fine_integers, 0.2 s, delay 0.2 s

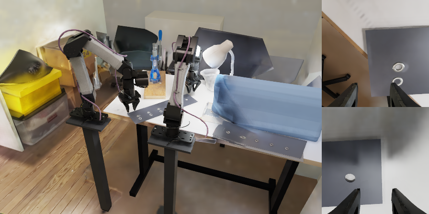R 405 -221 54, 3 1 -100, 74 -67 2, 31. L 100 33 58, 2 -1 -100, 74 -67 2, 31. Camera -858 -477 816, 77 28 -57, 34 -94 0
40460,-22058,5423,28659,12688,528,3098,10009,3258,5821,28536,12676,210,3120

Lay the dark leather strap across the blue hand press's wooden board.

40402,-22541,4140,28372,13390,-31,3008,9503,3575,4202,28520,13425,-125,3014
